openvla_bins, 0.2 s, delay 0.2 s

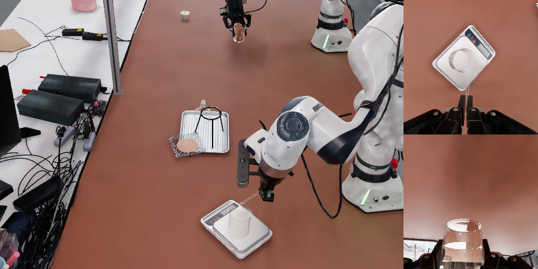R 182 -485 2333, 13 98 -17, 98 -10 18, 53. L 170 154 1339, -8 49 87, 8 -86 50, 6. Camera 1258, 2 -76 -64

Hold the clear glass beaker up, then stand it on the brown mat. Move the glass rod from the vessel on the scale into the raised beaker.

128 128 128 128 128 128 36 128 128 128 128 128 128 0
